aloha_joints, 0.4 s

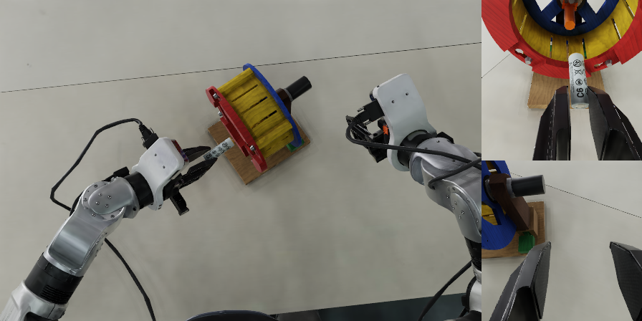R joints -43 -70 4 -11 79 71 1, 348 -191 152, 68 34 -65, 44 -90 0, 44. L joints -30 46 -25 -14 -41 31 -27, 317 28 92, 46 -81 -37, -86 -51 2, 13. Camera 87 -5 919, 26 -2 -97, -6 -100 0
[-0.528, 0.802, -0.428, -0.248, -0.724, 0.547, -0.478, 0.16, -0.746, -1.226, 0.073, -0.184, 1.371, 1.241, 0.024, 0.53]

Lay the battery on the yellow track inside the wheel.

[-0.638, 0.606, -0.513, -0.033, -0.619, 0.435, -0.466, 0.00, -0.746, -1.226, 0.073, -0.184, 1.371, 1.241, 0.024, 0.54]
